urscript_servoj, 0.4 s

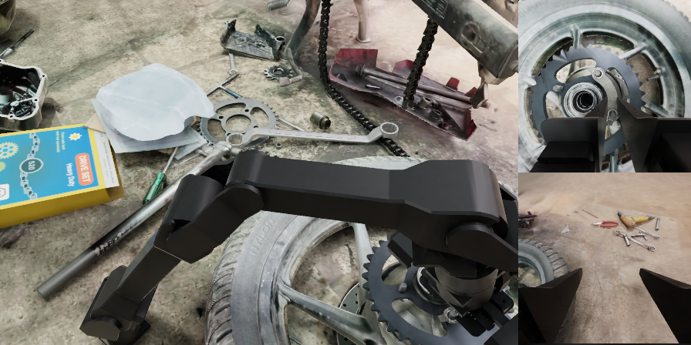R joints 0 70 74 -45 -1 0, 351 -396 274, 75 2 -66, 1 -100 -2, 86. L joints -63 122 123 -75 -16 -41, 256 3 178, 38 -13 -92, -33 -94 -1, 11. Camera -117 22 695, 54 44 -71, 63 -78 -1
servoj([0.0084, 1.2260, 1.2925, -0.7852, -0.0109, 0.0084]) # right
rq_move(0) # right
servoj([-1.0976, 2.1230, 2.1542, -1.3008, -0.2797, -0.7155]) # left
rq_move(223) # left

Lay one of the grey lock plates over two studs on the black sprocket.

servoj([-1.0996, 2.1224, 2.1560, -1.2947, -0.2728, -0.7170]) # left
rq_move(179) # left
